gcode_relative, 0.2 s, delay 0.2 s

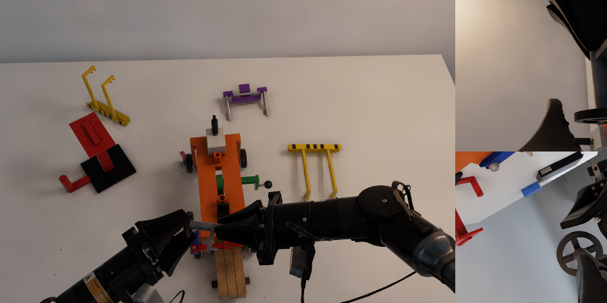R 249 22 227, 7 94 -32, -86 22 46, 12. L 252 84 225, 61 -79 1, -9 -9 -99, 55. Camera 15 26 813, 54 -2 -84, -3 -100 0

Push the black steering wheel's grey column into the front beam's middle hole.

T1 G91 G1 X0.0 Y0.0 Z0.0 A0.0 B0.0 C0.0 S0.0
T2 G91 G1 X-0.3 Y0.3 Z0.0 A0.0 B0.0 C0.0 S55.2
